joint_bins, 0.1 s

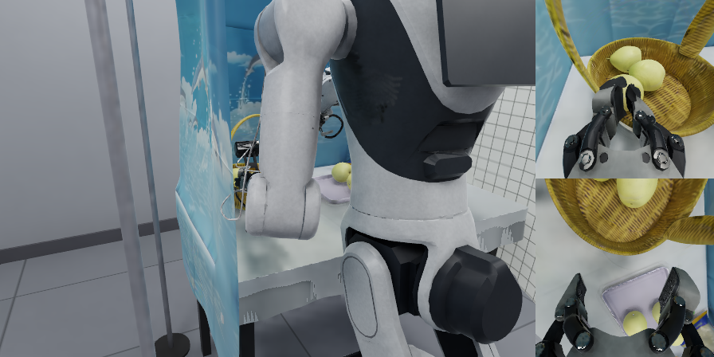R joints -16 -63 7 -95 -32 -1 66, 443 -2 150, 27 31 -91, 92 -36 15, 104. L joints 101 -78 -70 -97 81 15 7, 437 177 108, 98 -10 -15, -10 -99 -1, 0. Camera -563 546 507, 85 -38 -35, -41 -91 0

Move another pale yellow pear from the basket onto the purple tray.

128 125 127 130 126 128 127 217 128 128 128 128 128 128 128 0
